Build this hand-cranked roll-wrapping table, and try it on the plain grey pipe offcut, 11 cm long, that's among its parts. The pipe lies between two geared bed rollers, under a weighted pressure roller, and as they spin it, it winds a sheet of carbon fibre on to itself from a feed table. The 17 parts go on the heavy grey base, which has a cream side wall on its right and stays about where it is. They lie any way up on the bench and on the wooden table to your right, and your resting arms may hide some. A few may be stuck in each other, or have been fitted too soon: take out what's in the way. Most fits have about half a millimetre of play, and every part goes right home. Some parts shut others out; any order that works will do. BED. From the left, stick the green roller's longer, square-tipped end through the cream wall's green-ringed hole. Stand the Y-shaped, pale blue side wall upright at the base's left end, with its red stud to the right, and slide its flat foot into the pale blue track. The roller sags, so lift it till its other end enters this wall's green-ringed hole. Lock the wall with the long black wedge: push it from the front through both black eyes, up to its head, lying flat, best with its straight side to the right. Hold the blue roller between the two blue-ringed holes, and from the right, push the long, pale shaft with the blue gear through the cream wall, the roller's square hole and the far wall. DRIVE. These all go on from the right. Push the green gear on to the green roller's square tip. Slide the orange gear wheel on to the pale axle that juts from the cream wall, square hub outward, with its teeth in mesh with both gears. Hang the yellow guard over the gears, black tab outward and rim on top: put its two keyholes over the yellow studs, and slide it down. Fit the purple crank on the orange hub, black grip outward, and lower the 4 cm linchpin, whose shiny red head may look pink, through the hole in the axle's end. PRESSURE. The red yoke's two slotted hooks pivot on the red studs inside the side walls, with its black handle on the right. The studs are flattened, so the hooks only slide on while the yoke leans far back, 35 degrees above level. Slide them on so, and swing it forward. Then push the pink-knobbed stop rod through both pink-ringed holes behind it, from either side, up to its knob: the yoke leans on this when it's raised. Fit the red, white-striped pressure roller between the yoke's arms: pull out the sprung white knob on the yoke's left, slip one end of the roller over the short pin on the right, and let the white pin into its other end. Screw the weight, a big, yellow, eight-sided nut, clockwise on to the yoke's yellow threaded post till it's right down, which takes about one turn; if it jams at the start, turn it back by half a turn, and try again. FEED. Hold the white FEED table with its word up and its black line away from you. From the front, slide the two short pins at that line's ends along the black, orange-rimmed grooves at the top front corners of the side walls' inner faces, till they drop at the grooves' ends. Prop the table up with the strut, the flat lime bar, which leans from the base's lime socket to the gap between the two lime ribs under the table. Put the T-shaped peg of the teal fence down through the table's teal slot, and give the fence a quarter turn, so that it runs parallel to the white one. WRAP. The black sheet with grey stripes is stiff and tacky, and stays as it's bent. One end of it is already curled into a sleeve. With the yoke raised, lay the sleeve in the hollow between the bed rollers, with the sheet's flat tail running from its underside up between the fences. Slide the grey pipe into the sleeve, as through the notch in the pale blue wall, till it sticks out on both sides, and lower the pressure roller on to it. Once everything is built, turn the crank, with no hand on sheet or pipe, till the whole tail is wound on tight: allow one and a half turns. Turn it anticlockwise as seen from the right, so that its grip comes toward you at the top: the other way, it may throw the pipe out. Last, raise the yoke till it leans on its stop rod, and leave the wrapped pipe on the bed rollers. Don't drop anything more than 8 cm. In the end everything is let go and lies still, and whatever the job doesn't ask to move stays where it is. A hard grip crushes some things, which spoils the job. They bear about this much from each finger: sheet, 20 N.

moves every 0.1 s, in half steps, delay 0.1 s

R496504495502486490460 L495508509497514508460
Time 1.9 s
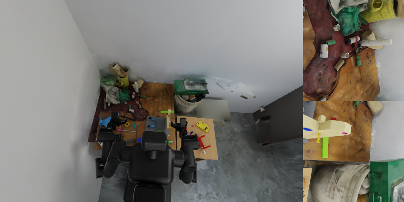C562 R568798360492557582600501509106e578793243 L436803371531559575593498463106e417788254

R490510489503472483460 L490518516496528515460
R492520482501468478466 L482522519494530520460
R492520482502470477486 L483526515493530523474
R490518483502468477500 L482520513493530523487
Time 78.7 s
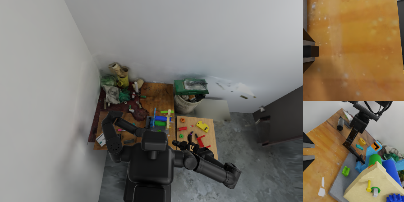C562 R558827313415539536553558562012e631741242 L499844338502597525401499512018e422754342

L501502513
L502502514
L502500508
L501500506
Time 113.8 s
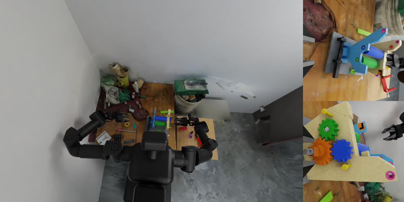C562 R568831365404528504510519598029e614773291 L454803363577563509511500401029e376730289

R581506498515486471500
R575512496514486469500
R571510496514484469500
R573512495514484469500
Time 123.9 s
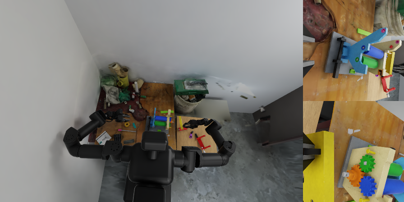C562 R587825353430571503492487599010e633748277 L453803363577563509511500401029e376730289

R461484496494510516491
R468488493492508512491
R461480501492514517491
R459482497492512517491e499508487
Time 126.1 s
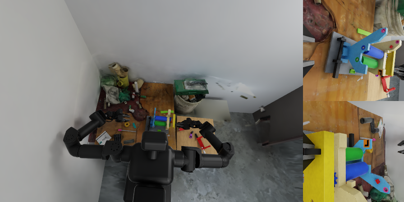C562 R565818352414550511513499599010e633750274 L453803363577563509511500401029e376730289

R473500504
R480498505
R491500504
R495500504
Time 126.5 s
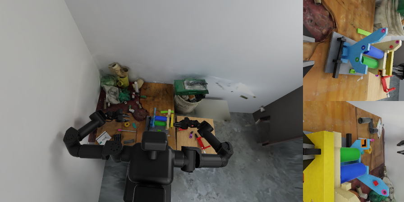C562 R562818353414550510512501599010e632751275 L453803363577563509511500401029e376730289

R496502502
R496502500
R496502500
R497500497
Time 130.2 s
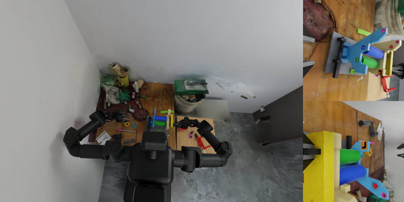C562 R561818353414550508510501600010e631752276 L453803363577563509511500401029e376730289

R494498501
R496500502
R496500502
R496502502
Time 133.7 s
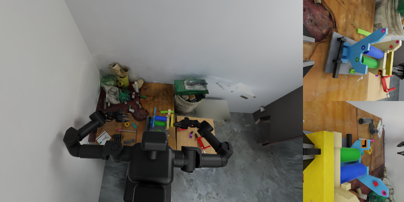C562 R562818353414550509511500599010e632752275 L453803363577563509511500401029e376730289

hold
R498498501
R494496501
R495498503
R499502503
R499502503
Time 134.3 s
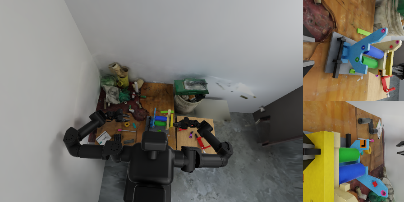C562 R561818353414550510511501599010e632752275 L453803363577563509511500401029e376730289

R498504501
R497502499
R497500497
R497498497
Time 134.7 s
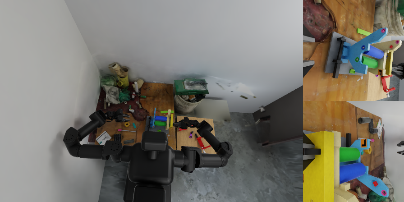C562 R561818353414550510511500599010e632752275 L453803363577563509511500401029e376730289

R497496497
R496496500
R497498503
R497500503
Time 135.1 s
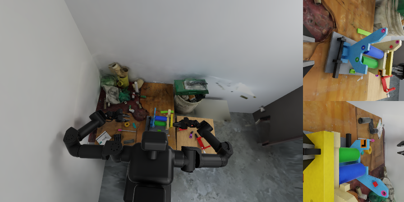C562 R561818353414550509511501599010e632752275 L453803363577563509511500401029e376730289

R495502504
R493500503
R488498503
R486498502
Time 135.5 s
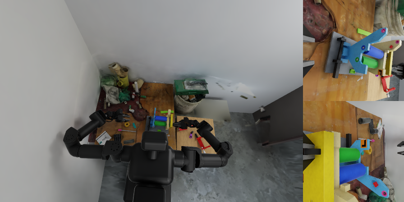C562 R561818353414551509511501599010e632752275 L453803363577563509511500401029e376730289

R484498503
R484498503
R484498503
R484498503
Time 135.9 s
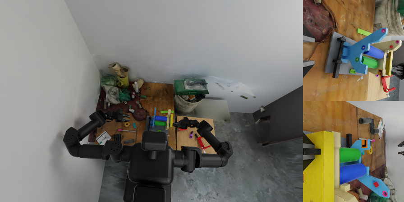C562 R561818353415551509511501599010e632752275 L453803363577563509511500401029e376730289

R484498503
R484498503
R484498503
R484498503
R484498503
R484498503
R484498503
R484498503
R484498503
R484498503
R490498502
R494498501
R498498501
R502498499
R506498499499500503491
R509500500
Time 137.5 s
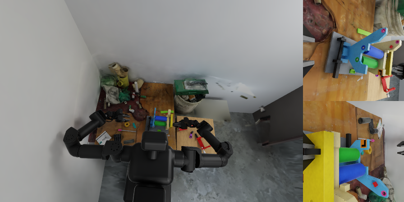C562 R561818353414550509511501599010e632752275 L453803363577563509511500401029e376730289

R507502501
hold
hold
hold
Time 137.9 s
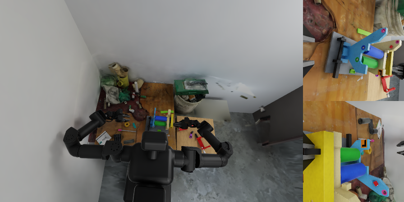C562 R562818353414550509511501599010e632752275 L453803363577563509511500401029e376730289

R497498499
R493496499
R494498501
R499502503
R499504503
R498504501
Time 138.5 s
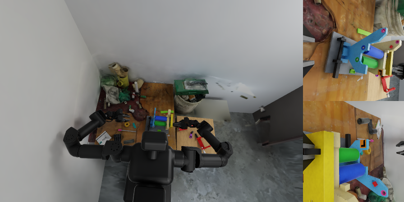C562 R561818353414549509511501599010e632752275 L453803363577563509511500401029e376730289

R499502498
R498500496
R498498496
R499496498
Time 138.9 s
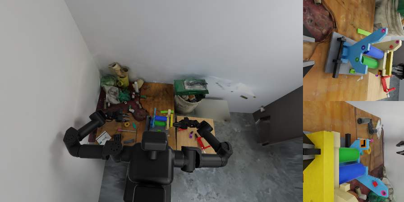C562 R561818353414550509511501599010e632752275 L453803363577563509511500401029e376730289

R498496501
R497498503
R497500503
R497502503
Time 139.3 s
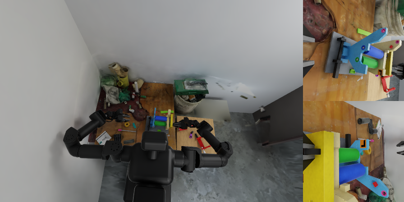C562 R561818353414550509511501599010e632752275 L453803363577563509511500401029e376730289

R496502502
R495502498
R491500500
R489500501
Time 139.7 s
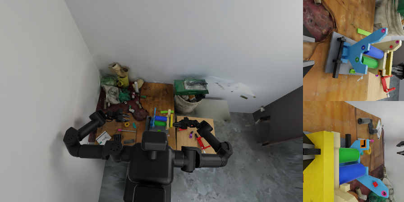C562 R561818353414550509511501599010e632752275 L453803363577563509511500401029e376730289

R487498501
R483498501
R484498503
R484498503
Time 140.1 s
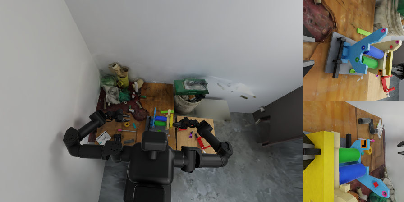C562 R561818353414551509511502599010e632752275 L453803363577563509511500401029e376730289

R486498502
R486498502
R486498502
R486498502
R486498502
R486498502
R486498502
R486498502
R486498502
R486498502
R486498502
R489498501
R496498500
R498498501
R503498501
R506500499502498504491
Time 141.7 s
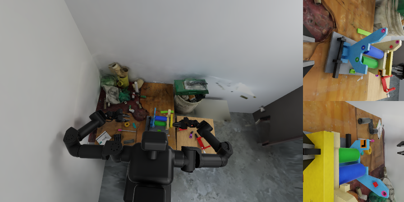C562 R561818353414550509511501599010e632752275 L453803363577563509511500401029e376730289

R508500498
R504502500
hold
hold
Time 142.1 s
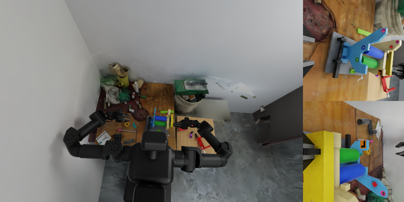C562 R562818353413549509510501599010e631752275 L453803363577563509511500401029e376730289

hold
R497498499
R496496500499502498491
R496498502
R500502504
R499504503
R498506501
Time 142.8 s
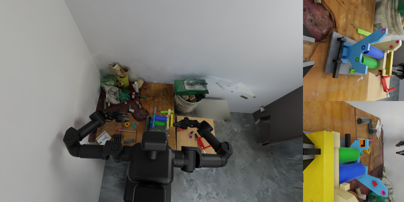C562 R561818353413549509511501599010e632752275 L453803363577563509511500401029e376730289

R498502496
R497500495
R497498495
R499496498
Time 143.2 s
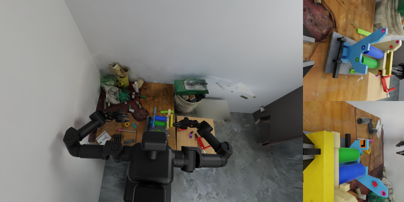C562 R561818353413549509511501599010e632752275 L453803363577563509511500401029e376730289

R499496503
R498498505
R498500505
R497502503
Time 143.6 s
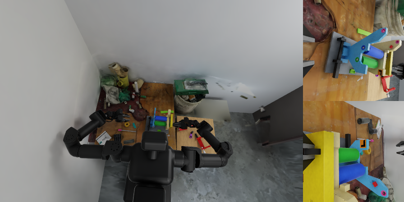C562 R561818353414549509511501599010e632752275 L453803363577563509511500401029e376730289

R496502500
R495502498
R495500498
R494496496
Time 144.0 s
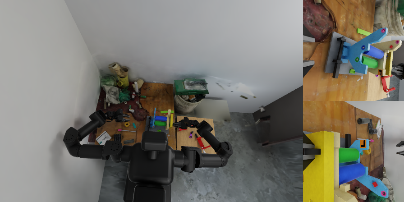C562 R561818353414549509511501599010e632752275 L453803363577563509511500401029e376730289

R492498497
R491498500
R490498502
R488498503
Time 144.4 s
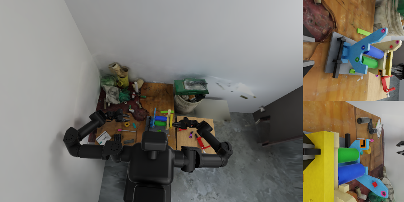C562 R560818353414550510512501599010e632752275 L453803363577563509511500401029e376730289

R492498502
hold
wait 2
R500506500
R502510499
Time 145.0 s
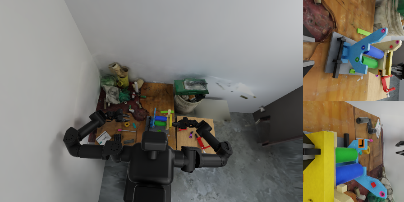C562 R559818353414549509511501599010e631753276 L453803363577563509511500401029e376730289

R501512497
R501512497
R501514497
R501518497
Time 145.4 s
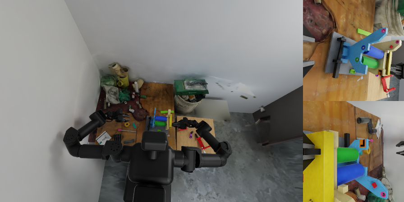C562 R559819353413549509511500599010e631754276 L453803363577563509511500401029e376730289

R501518497
R501518497
R501518497
R501518497
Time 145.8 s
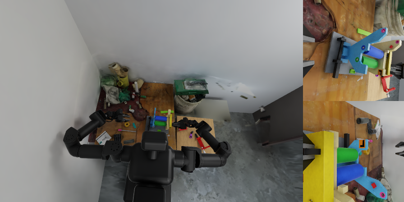C562 R559819353413548509510500599010e631754276 L453803363577563509511500401029e376730289

R501518497
R501518497
R501518497
R501518497
R501518497
R501518497
R501518497
R501518497
R501518497
R501510497
R501502497
R501496497
R502488499
R502490499
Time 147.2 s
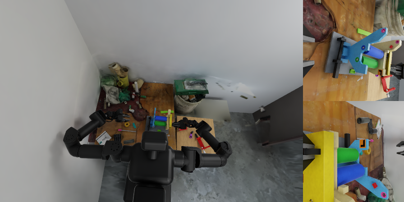C562 R559818353413549509511501599010e631753276 L453803363577563509511500401029e376730289

R503494501
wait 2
R502502504
R503504505
R502504504
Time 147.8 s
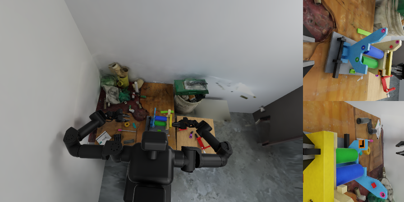C562 R559818353414549509511501599010e631753276 L453803363577563509511500401029e376730289

R502502499
R501502497
R500504496
R499506498
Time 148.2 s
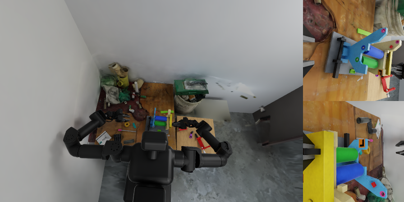C562 R559818353413549509511501599010e631753276 L453803363577563509511500401029e376730289

R499506498
R498504501
R501504502
R503504501
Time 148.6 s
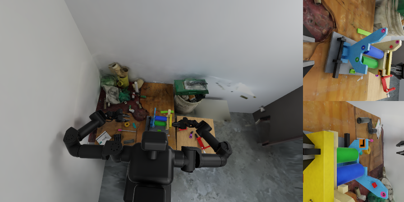C562 R559819353413549509511501599010e631753276 L453803363577563509511500401029e376730289

R503504501
R502508499
R502512499
R502514499
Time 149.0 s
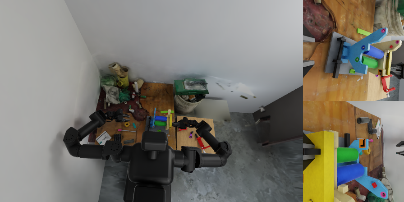C562 R559819353413549509511500599010e631754276 L453803363577563509511500401029e376730289

R502518499
R502518499
R499516498
R499516498
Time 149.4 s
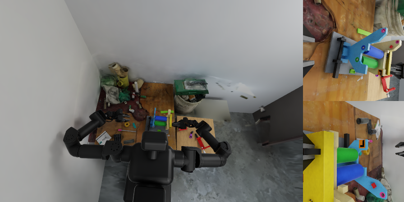C562 R559819353413548509510500599010e631754276 L453803363577563509511500401029e376730289

R502516499
R502516499
R499516498
R499516498
R502516499
R502516499
R499516498
R499516498
R502516499
R502516499
R501510497
R501502497500502496491
R501496497
R502490499
R502492499
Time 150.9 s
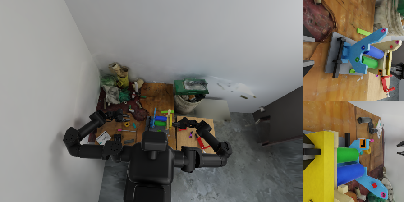C562 R559818353414550509511500599010e631753276 L453803363577563509511500401029e376730289

R503496501
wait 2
R502500504
R502504504
R503504501
